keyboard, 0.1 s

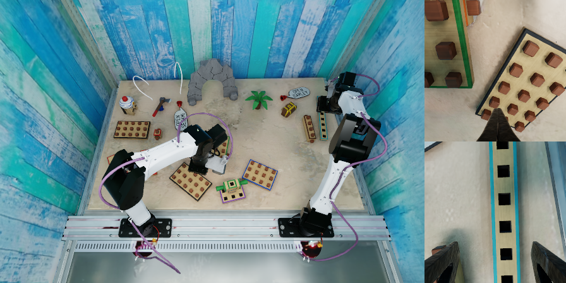R 497 871 662, 9 90 43, 98 -1 -18, 56. L -69 847 364, -7 99 7, -21 5 -98, 0. Camera 943, -2 87 49, 100 2 0

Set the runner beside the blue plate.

R> d1 f2 w1 x1
